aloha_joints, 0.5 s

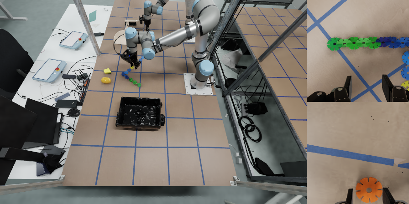R joints 75 -72 122 -140 -90 -25, 506 -369 25, 0 0 -100, 18 -98 0, 43. L joints -82 -106 -98 -64 92 -45, 596 333 175, 0 0 -100, 82 -57 0, 44. Camera 460 1130 1018, -3 -48 -88, -100 -1 5
[-1.428, -1.847, -1.706, -1.113, 1.605, -0.788, 0.50, 1.307, -1.263, 2.121, -2.451, -1.564, -0.438, 0.49]

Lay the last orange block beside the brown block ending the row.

[-1.428, -1.847, -1.706, -1.113, 1.605, -0.788, 0.50, 1.301, -1.258, 2.119, -2.453, -1.564, -0.433, 0.49]
